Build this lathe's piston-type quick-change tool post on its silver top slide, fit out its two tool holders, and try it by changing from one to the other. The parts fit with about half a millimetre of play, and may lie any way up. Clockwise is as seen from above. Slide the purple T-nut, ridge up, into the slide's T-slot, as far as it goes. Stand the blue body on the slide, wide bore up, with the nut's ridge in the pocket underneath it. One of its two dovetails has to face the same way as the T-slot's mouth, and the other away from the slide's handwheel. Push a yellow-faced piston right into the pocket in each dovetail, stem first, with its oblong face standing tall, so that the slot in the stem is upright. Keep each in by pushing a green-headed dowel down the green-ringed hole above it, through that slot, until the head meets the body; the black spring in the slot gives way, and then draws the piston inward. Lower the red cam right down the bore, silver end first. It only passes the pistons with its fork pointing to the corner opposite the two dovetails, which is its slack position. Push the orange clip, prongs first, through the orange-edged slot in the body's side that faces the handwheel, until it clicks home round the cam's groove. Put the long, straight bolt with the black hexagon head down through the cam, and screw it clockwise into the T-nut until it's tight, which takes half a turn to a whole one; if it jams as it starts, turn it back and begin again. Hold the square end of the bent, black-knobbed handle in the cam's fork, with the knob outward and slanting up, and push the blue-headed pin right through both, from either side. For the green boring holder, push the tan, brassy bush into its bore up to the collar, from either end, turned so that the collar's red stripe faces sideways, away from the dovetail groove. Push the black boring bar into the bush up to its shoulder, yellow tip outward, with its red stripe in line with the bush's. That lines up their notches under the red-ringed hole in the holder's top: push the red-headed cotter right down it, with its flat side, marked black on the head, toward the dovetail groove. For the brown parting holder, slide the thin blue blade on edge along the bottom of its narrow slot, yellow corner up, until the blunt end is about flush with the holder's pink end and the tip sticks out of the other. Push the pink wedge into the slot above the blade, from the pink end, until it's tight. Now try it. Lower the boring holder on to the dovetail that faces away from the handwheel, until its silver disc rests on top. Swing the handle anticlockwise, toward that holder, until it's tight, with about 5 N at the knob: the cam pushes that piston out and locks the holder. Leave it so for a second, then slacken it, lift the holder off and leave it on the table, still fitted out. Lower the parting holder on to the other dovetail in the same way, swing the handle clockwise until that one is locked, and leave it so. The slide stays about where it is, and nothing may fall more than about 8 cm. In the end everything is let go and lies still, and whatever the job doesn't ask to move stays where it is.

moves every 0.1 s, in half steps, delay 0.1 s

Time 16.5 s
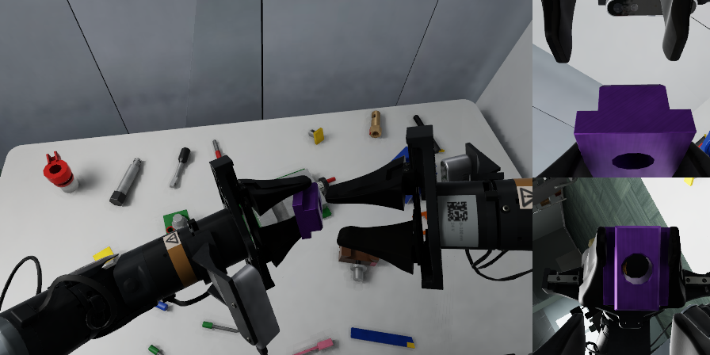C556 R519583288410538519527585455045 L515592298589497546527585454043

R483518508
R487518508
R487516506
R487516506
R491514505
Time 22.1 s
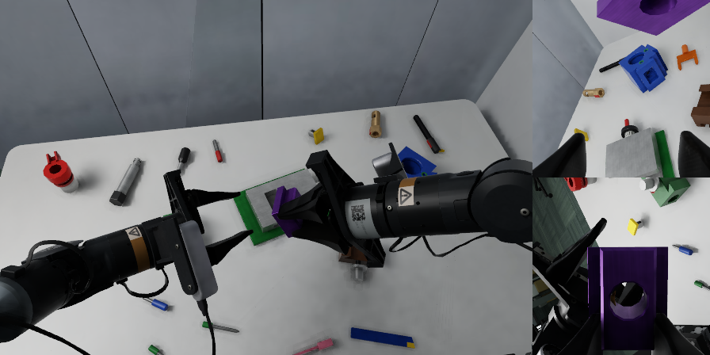C556 R510607298423561520552578465027 L494622309583528549533547418053

R494562531518490472490 L476580513468496496500
R496562532518488470490 L477584509466496496500
R496560530518488472490 L477584503467496494500
R496560532518486472490 L476584497467494494500
R498564532518484472490 L475586493467492492500
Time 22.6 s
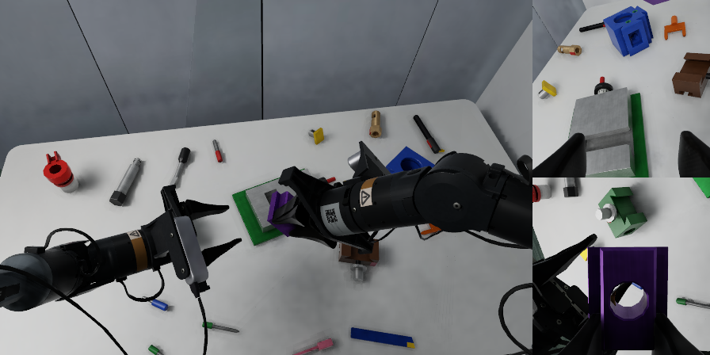C556 R509620304435573521569568475027 L489638311581536546538526411053

R498556528518486474490 L477576491471494492500
R500562530518484472490 L475574489469494490500
R500568532518482470490 L473574488465492489500
R499552526515484476490 L480558487473494490500
R501556526516480474490 L491534489483498494500
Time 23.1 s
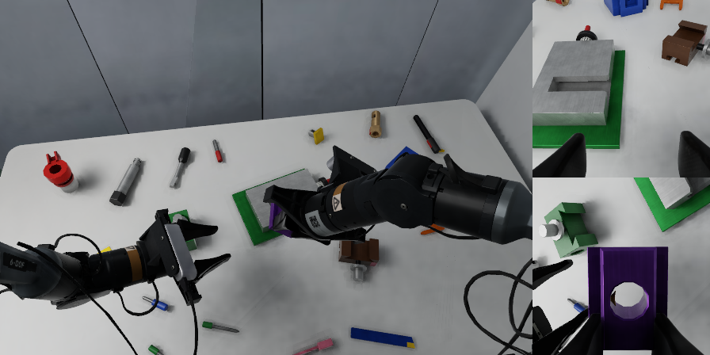C556 R510635309450584521584553488027 L483653310581541542545503411053

R501562526518478472490 L499514492494500497500
R501552520515480478490 L503506494
R503558521515478476490 L503506494
R505562523516476474490 L503506494
R502550518513480478490 L503506494
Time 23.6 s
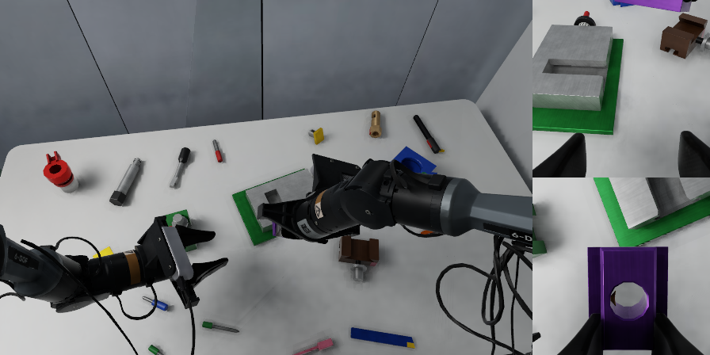C556 R512648314463591521593537502027 L482656309581541542546498411053

R506556519513478476490 L503504496
R505562521514474474490
R504548517511478479490
R506550515509476479490
R506550513509476479490
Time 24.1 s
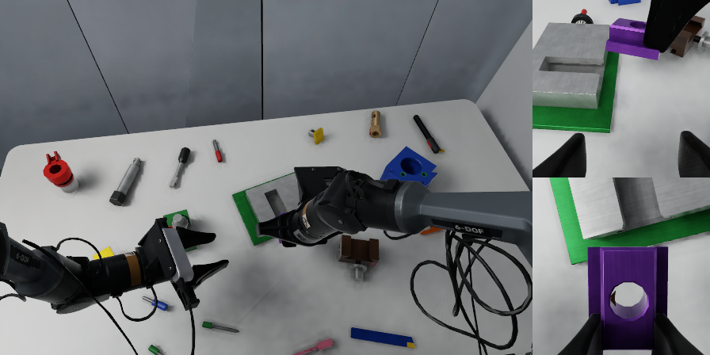C556 R515661317477595521597520517027 L482656308581541541546497411053

R506548513509476479490
R507544511509478481490
R505536511508480485490
R503530508508482489490
R501524506505484491490
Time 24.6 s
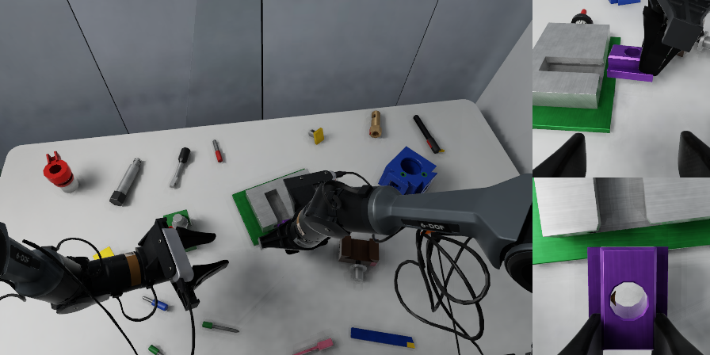C556 R517670319487597521595506530027 L482656308581541541546498411053

R499518506505486493490
R499516504505488493490
R499514504505488493490
R497508510505492495490
R494502513504494499490
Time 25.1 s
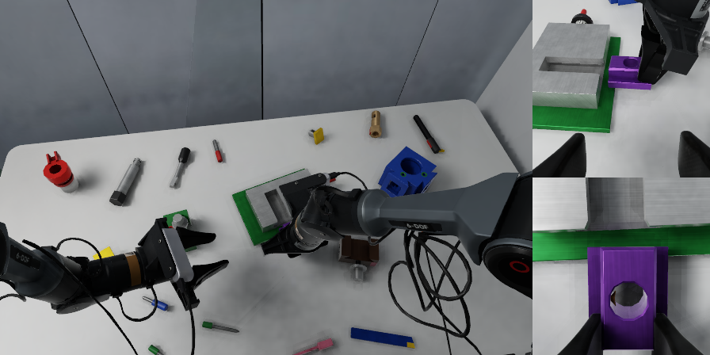C556 R519675320491597522593500536027 L482656308581541541546498411053

R494498511
R497498506
R497498504
hold
hold
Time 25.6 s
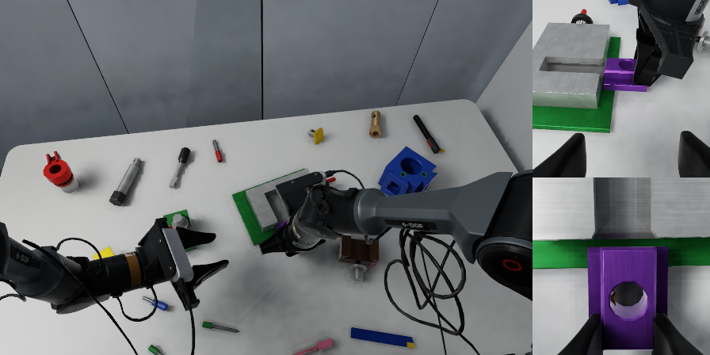C556 R518675321491597522593500538027 L482656308581541541546498411053

hold
hold
hold
hold
hold
hold
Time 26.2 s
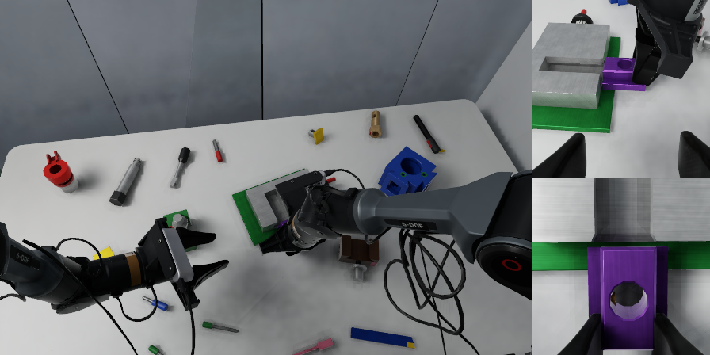C556 R518675321491597523592499539027 L482656308581541541546498411053

hold
R498498502
R496498503
R496498503
R496498501
R496498501
hold
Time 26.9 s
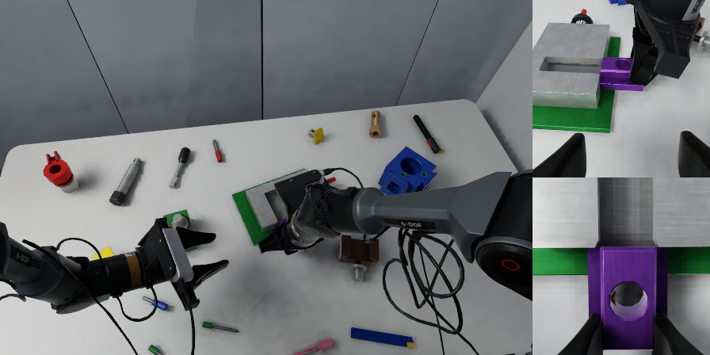C556 R517674322490597524592500539027 L482656308581541541546498411053

hold
hold
hold
R500498498
R500496498
R500496500
